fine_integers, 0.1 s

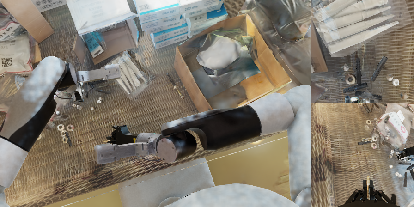R 300 141 102, 33 67 -67, 94 -18 28, 4. L 507 218 17, 17 0 -99, -99 0 -17, 23. Camera 183 36 932, 22 -6 -97, -26 -96 0
29950,14105,10217,-19198,-18003,-10986,372,50749,21763,1695,-21315,21299,-1800,2334

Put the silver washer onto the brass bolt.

29956,14110,10224,-19208,-18005,-10978,0,50656,21741,1599,-21343,21292,-1835,1792
